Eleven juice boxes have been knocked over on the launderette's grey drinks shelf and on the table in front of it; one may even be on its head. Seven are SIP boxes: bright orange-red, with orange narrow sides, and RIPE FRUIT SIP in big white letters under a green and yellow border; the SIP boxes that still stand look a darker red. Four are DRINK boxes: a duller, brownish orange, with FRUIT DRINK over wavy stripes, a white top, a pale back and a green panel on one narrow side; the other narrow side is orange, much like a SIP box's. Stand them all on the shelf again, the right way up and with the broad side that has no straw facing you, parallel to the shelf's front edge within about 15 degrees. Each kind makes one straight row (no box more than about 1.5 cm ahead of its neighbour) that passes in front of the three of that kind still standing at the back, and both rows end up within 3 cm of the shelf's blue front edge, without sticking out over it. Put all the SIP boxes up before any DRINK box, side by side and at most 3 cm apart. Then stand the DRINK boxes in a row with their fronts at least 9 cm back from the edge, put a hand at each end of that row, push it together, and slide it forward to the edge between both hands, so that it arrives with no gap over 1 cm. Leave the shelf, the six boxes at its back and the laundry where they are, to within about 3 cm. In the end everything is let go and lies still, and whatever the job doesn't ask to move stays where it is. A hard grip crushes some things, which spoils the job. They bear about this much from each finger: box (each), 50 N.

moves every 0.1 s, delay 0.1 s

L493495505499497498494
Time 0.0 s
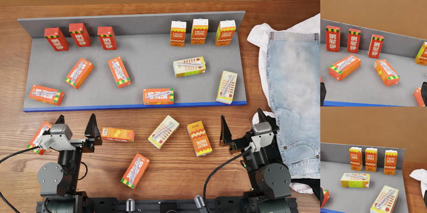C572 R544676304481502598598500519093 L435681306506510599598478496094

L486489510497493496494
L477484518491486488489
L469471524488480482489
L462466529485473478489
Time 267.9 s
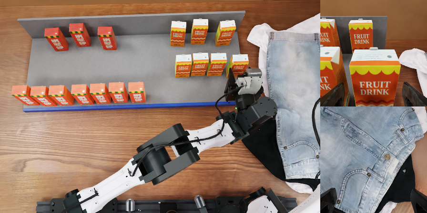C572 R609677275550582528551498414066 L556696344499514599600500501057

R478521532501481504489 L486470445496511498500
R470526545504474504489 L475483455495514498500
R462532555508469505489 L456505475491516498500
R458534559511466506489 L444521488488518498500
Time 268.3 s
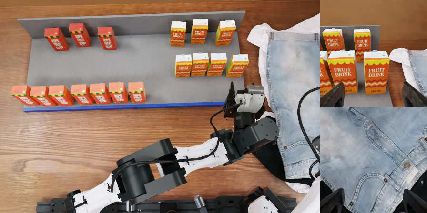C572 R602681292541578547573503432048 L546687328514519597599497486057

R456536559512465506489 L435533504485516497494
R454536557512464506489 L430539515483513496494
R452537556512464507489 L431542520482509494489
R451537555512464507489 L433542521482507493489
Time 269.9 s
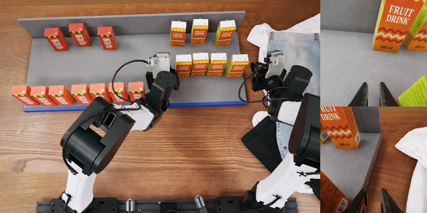C572 R568713359470543585595516526012 L498710361516540590598482491013

R494508504 L499515498497502502500
R496506502 L499514498497502502500
R496504501 L499514498497502502500
R496504500 L499514498497502502500
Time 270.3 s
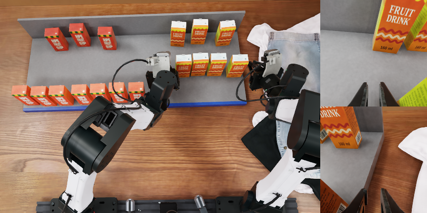C572 R568714360470543585595516526012 L498711361516541590598482490013

R496505500 L499512498497502502500
R496505500 L499508499
R497505500 L499504499
R499502500 L500503499
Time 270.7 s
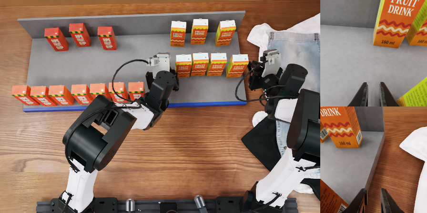C572 R567715360469543585595516527012 L498713361517542589598483489013

R500500500 L499503499
L499502499
L499502499
L499502499
hold
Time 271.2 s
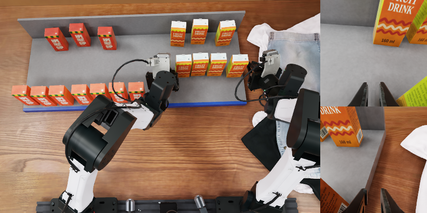C572 R567715360469543585595516527012 L498713361517543589598483489013

hold
R497498498 L502502499500501500500
R494496496501499500500 L505503499500502501500
R491494496 L511502499500505501500
R489492496502499500500 L516499500500507500500
R485493494 L528496499501511499500
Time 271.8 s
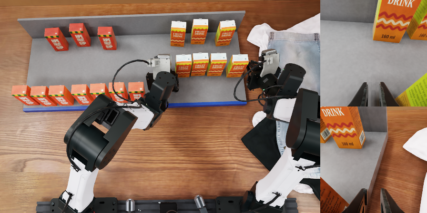C572 R565714361468542585595516528012 L499715361519544588598484487013

R481495492500499501500 L538493498502515498500
R482497491 L537493497501514498500
R486494493 L537493495501513498500
R491493493 L532493494501509498500
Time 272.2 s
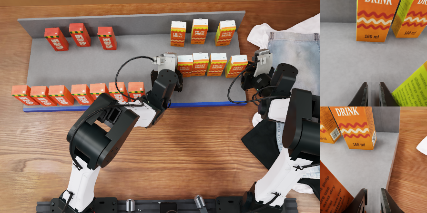C572 R560715361467542584594516529012 L505715361527544586596484478013

R492493493 L528493494501507497500
R484493491501497501500 L529492492501508497500
R475493489501493503500 L532492491501509496500
R467494489501488504500 L540489489501514495500
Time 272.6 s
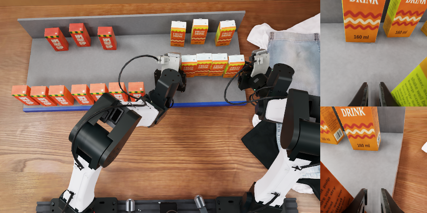C572 R558714360466542584594516530011 L507715361529544585596484476013

R462495489500483505500 L547487487501519493500
R459498487499480506500 L551485486502522493500
R456501485498477507500 L555484484501525492500
R457501485499477507500 L553484483501524491500
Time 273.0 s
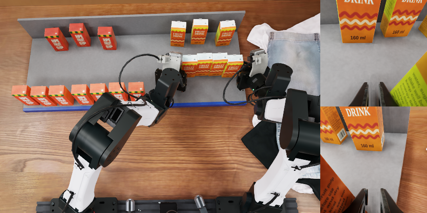C572 R557714361465542584594516531011 L508715362531544584595485472012

R458500484499479507500 L553484483501522491500
R458501483499480507500 L552484482501520491500
R459500483499480507500 L552484482501519491500
R459501483499481507500 L551484482501519491500
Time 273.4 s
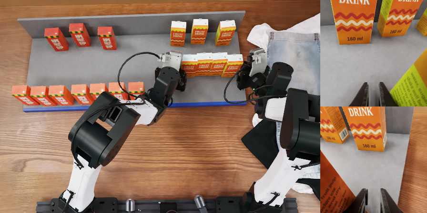C572 R557714361464542583593516533010 L508715362533544583594485470012

R459501483499481507500 L551484482501519491500
R459501483498481507500 L551484482501519491500
R459501483498481507500 L551484482501519490500
R460497478499481507500 L555479473501520490500
R461494472499481508500 L560475464501522489500
R462494467499481508500 L559475459501522490500
R462495462499482508500 L557476455501522490500
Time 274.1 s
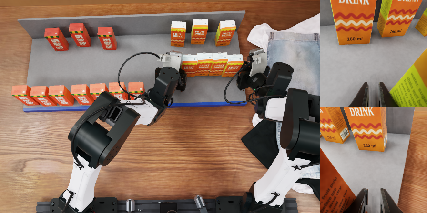C572 R557714359463542583593516533010 L509715361534544583594485469012

R462496460499482507500 L556476450501521490500
R461496459499481507500 L554476449501520489500
R461495457500481507500 L553476447501520489500
R461495456500481508500 L551475447500519489500
